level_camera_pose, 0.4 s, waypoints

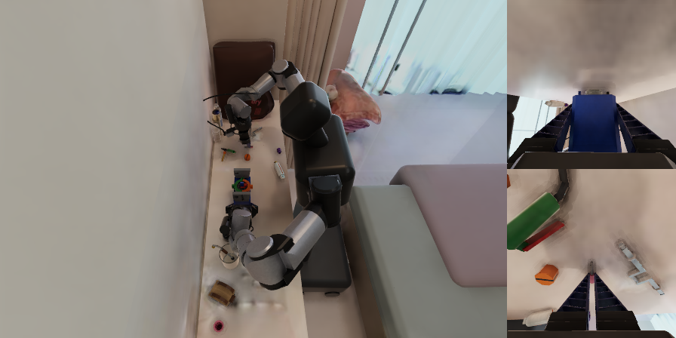R -24 1104 1005, 10 99 -1, 6 0 100, 10. L -51 1085 620, -1 71 71, -100 0 -1, 76. Camera 1118, 0 79 61, 100 0 0
R494776501510599499506500600010 L487771405499571571400500499076

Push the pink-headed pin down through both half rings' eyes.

R494768500510599499507501600000 L487771405499571571400500499099
